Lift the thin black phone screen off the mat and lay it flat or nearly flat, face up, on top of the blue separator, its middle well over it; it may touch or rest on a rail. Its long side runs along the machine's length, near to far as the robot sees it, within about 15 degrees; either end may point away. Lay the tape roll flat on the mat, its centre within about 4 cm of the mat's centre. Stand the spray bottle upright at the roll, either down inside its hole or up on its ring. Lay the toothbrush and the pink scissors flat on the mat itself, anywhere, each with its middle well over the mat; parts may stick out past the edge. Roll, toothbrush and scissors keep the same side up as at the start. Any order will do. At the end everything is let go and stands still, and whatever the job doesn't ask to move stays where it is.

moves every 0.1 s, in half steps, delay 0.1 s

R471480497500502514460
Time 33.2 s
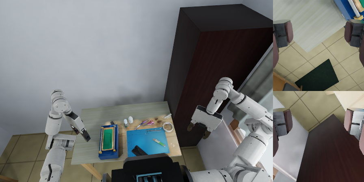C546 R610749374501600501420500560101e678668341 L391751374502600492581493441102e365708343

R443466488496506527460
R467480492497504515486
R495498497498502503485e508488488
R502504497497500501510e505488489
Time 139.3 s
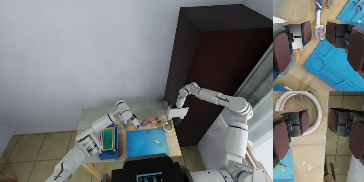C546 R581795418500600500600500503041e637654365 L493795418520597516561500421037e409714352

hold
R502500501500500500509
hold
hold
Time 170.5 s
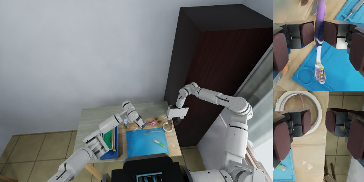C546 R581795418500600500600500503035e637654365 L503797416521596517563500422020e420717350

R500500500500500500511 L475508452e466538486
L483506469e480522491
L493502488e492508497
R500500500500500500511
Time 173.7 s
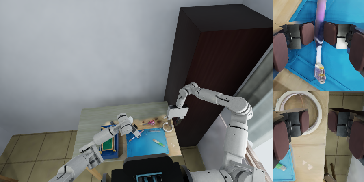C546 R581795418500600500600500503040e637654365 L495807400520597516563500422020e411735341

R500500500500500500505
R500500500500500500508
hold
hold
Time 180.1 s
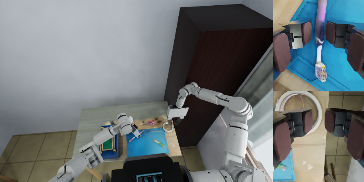C546 R581795418500600500600500503038e637654365 L495807400520597516563500422036e410735341

hold
hold
R500500500500500500505 L500500500500500500505
R500500500500500500507
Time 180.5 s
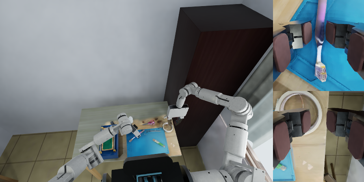C546 R581795418500600500600500503045e637654365 L495807400520597516563500422037e410735341

hold
hold
R500500500500500500511
hold
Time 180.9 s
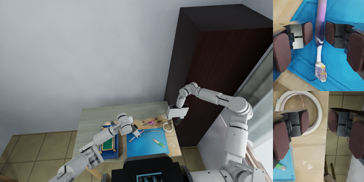C546 R581795418500600500600500503044e637654365 L495807400520597516563500422035e410735341

hold
R500500500500500500507
R500500500500500500506
L500500500500500500505
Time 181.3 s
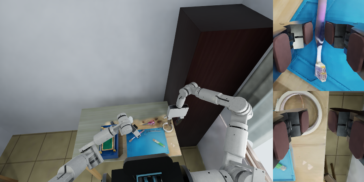C546 R581795418500600500600500503041e637654365 L495807400520597516563500422034e410735341

R500500500500500500505
R500500500500500500511 L500488500
L500476500
L487460505500498500529
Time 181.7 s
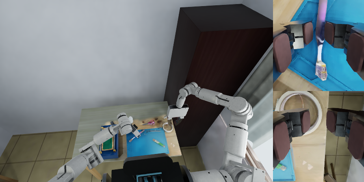C546 R581795418500600500600500503036e637654365 L494806400520597516563500422033e410735341

R500500500500500500512 L474448509500498500526
L453446519501494498507e482492505
L437450525502490497500e470498501
R500500500500500500508 L430450525502488497500
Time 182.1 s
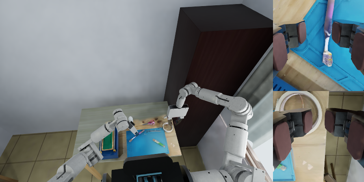C546 R581795418500600500600500503038e637654365 L487795402520596517565500424057e408732343

R500500500500500500505 L430452525504488498500
L429450527504490498500
R500500500500500500506 L430452525501492498500
R502500501500500500507 L458472515
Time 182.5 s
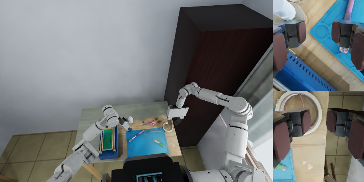C546 R581795418500600500600500503042e637654365 L472785407520596520571500430057e400730344

L489492505
hold
R500500500500500500511
hold
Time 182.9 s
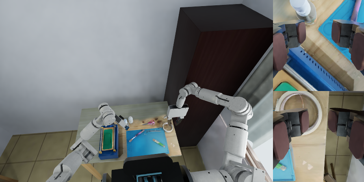C546 R581795418500600500600500503044e637654365 L468782409520596521573500431057e397728345

hold
R500500500500500500508
hold
hold
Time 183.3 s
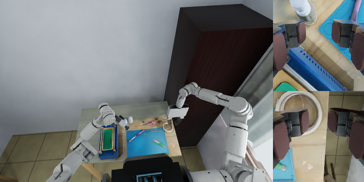C546 R581795418500600500600500503040e637654365 L468782409520596521573500431057e397728345

R500500500500500500505
R500500500500500500509
hold
hold
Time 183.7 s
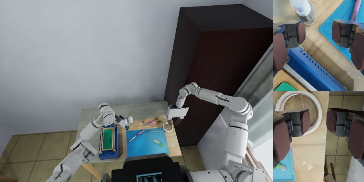C546 R581795418500600500600500503036e637654365 L468782409520596521573500431058e397728345

R500498500500500500511
hold
hold
R500500500500500500506
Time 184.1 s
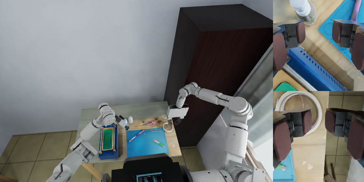C546 R581795418500600500600500503038e637654365 L468782409520596521573500431058e397728345

R500500500500500500506
hold
hold
R500500500500500500509
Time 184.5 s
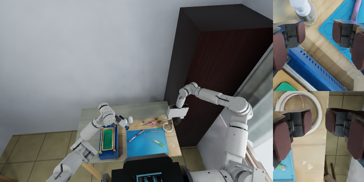C546 R581795418500600500600500503046e637654365 L468782409520596521573500431057e397728345

hold
hold
R500500500500500500508
hold
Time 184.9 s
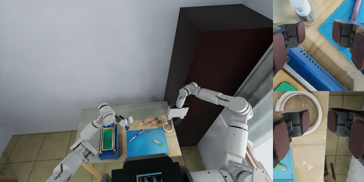C546 R581795418500600500600500503044e637654365 L468782409520596521573500431058e397728345

hold
L463454516500498500500e485472514
R500500500500500500508 L402364535e461414536
L395340537e457400538
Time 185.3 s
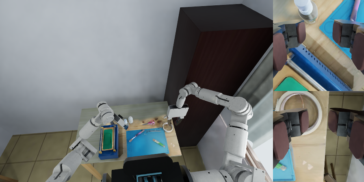C546 R580795418500600500600500503042e637654365 L463775410520596520572499431058e396725346

L450414524e479450517
R500500500500500500512 L488478507
hold
hold
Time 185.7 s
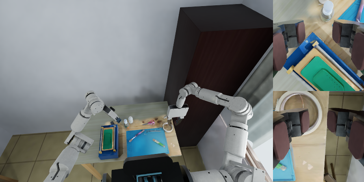C546 R580795418500600500600500503037e637654365 L452759414520596522573500432059e391713351

R500500500500500500508
hold
hold
R500500500500500500506
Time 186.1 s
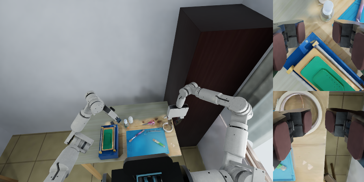C546 R580795418500600500600500503037e637654365 L452759414520596522573500432059e391713351

R500500500500500500507
hold
hold
R498500499500500500511
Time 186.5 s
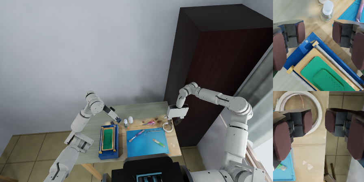C546 R581795418500600500600500503039e637654365 L452759414520596522573500432059e391713351

hold
hold
R500500500500500500510
hold
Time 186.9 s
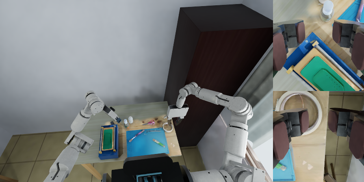C546 R581795418500600500600500503045e637654365 L452759414520596522573500432060e391713351

hold
R500500500500500500506
R500500500500500500506
hold
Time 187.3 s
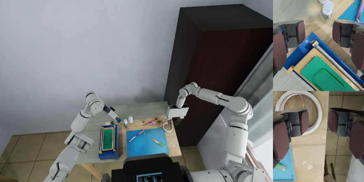C546 R581795418500600500600500503042e637654365 L452759414520596522573500432060e391713351

hold
R500500500500500500512
hold
hold
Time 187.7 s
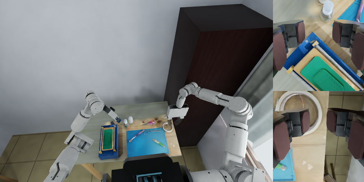C546 R581795418500600500600500503036e637654365 L452759414520596522573500432060e391713351

R500500500500500500511
hold
hold
R502500501500500500507
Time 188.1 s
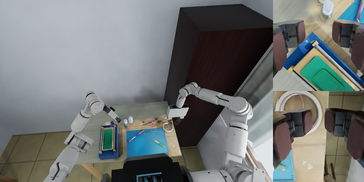C546 R581795418500600500600500503037e637654365 L452759414520596522573500432060e391713351

R500500500500500500506
R497530498e488500504
R504582498500500500505e465502512
R513588499500500500507e462504513
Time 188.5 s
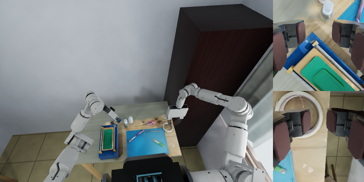C546 R580799419499600501600501503042e635654366 L452759414520596522573500432060e391713351

R517546497e480502508
R509510497
R500500500500500500510
hold
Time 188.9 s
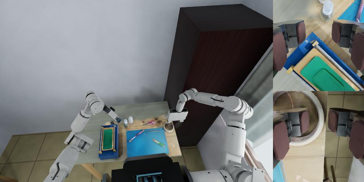C546 R583809418500600500600500503043e631654367 L452759414520596522573500432059e391713351

hold
R500500500500500500511
hold
hold
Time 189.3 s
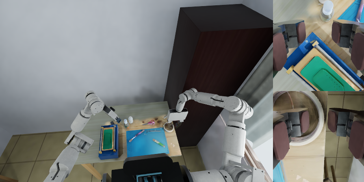C546 R583809418500600500600500503038e631654367 L452759414520596522573500432059e391713351

R500500500500500500507
R500500500500500500507
R500500500500500500481
R500502500500500500485
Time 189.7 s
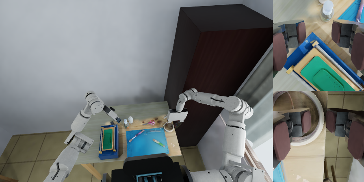C546 R583809418500600500600500503030e631654367 L452759414520596522573500432059e391713351

hold
R500500500500500500493e487492501
R500500500500500500494e490492500
hold
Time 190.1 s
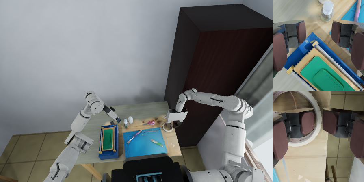C546 R582808418499600501600501503017e630653367 L452759414520596522573500432059e391713351

hold
R500500500500500500506
R500500500500500500505
hold
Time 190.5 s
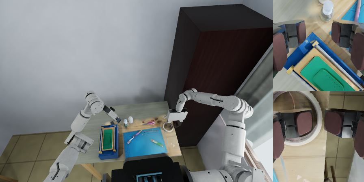C546 R582808418500600500600500503015e630653367 L452759414520596522573500432058e391713351

hold
R500500500500500500505
hold
hold
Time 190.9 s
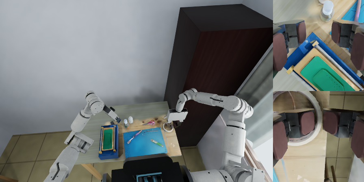C546 R582808418499600500600501503016e630653367 L452759414520596522573500432060e391713351

hold
hold
hold
hold
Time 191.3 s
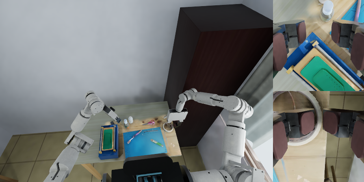C546 R582808418499600500600501503016e630653367 L452759414520596522573500432058e391713351

hold
hold
hold
hold
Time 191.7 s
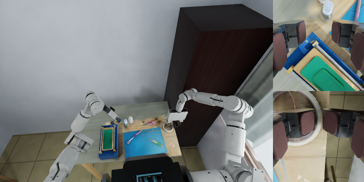C546 R582808418499600500600501503016e630653367 L452759414520596522573500432057e391713351

hold
hold
hold
hold
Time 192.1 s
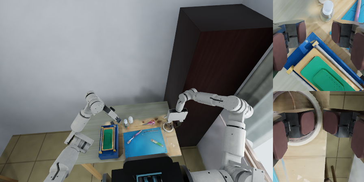C546 R582808418499600500600501503016e630653367 L452759414520596522573500432057e391713351

hold
hold
hold
hold
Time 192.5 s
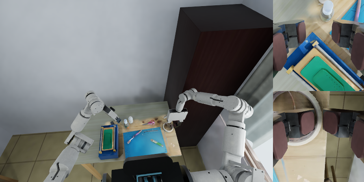C546 R582808418499600500600501503016e630653367 L452759414520596522573500432057e391713351

hold
hold
hold
hold
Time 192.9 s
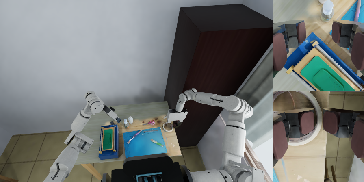C546 R582808418499600500600501503016e630653367 L452759414520596522573500432057e391713351

hold
hold
hold
hold
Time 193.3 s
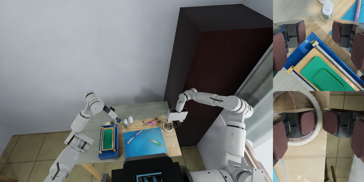C546 R582808418499600500600501503016e630653367 L452759414520596522573500432057e391713351

hold
hold
hold
hold
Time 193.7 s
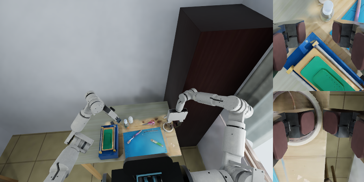C546 R582808418499600500600501503016e630653367 L452759414520596522573500432058e391713351

hold
hold
R500482500
R500466500
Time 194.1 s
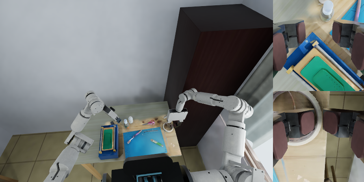C546 R582808418500600500600500503016e630652367 L452759414520596522573500432058e391713351

R499448502
R499436502
R498458503e493470488
R499488504e491486496
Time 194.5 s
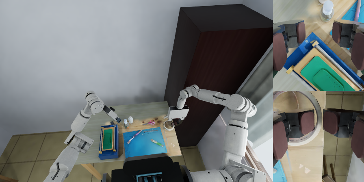C546 R582798418499600500600500503016e631647365 L452759414520596522573500432058e391713351

R505498503
hold
hold
hold
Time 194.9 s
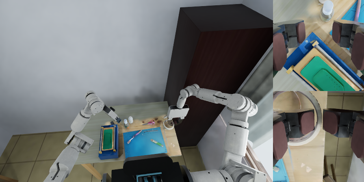C546 R582797419499600501600501503016e630645364 L452759414520596522573500432058e391713351

hold
hold
hold
hold
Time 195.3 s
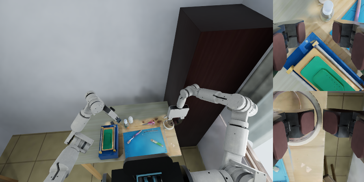C546 R582797419499600501600501503016e630645364 L452759414520596522573500432058e391713351

hold
hold
hold
hold
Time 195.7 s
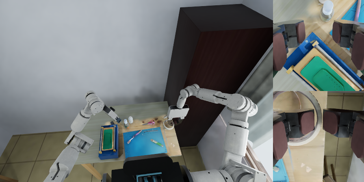C546 R582797419499600501600501503016e630645364 L452759414520596522573500432058e391713351

R486500495e487496501
R447498488502506501500e464490502
R403496475502512501500e435480504
R372498457501516503500e408476500
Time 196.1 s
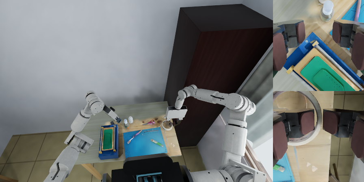C546 R575797416499600501600501499016e624644364 L452759414520596522573500432059e391713351

R354506437501520503500e388472494
R350514418499524502500e375472485
R362522401498526499500e369478476
R384532397499526497500e372484468
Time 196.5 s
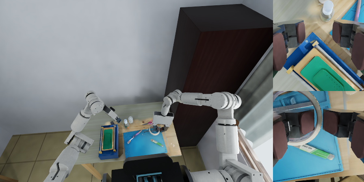C546 R543798402496600501598504481016e602639363 L452759414520596522573500432059e391713351

R407538398498526496500e382490463
R434538409499522494500e398498465
R458532430501516496500e425500468
R479520457499510497500e456500480
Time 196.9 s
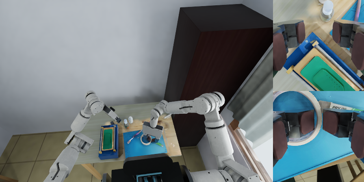C546 R525806382499600500593501463016e580637356 L452759414520596522573500432059e391713351

R494506484e483502493
hold
hold
hold
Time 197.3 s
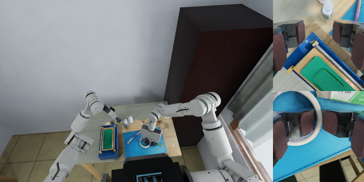C546 R523808377500600500592500460016e575637354 L452759414520596522573500432059e391713351

hold
hold
hold
hold
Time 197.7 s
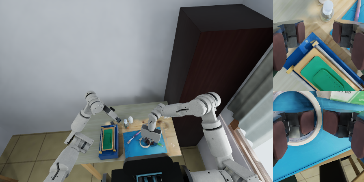C546 R523808377500600500592500460016e575637354 L452759414520596522573500432060e391713351

hold
hold
hold
hold
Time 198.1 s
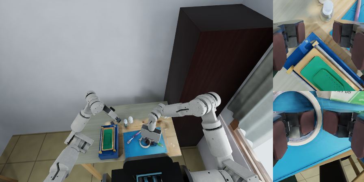C546 R523808377500600500592500460016e575637354 L452759414520596522573500432060e391713351

hold
hold
hold
hold
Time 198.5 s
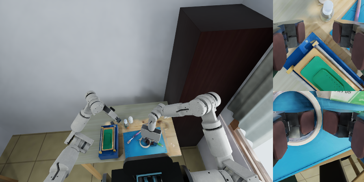C546 R523808377500600500592500460016e575637354 L452759414520596522573500432060e391713351

hold
hold
hold
hold
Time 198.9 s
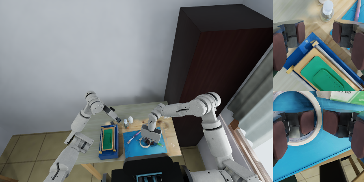C546 R523808377500600500592500460016e575637354 L452759414520596522573500432060e391713351

hold
hold
hold
hold
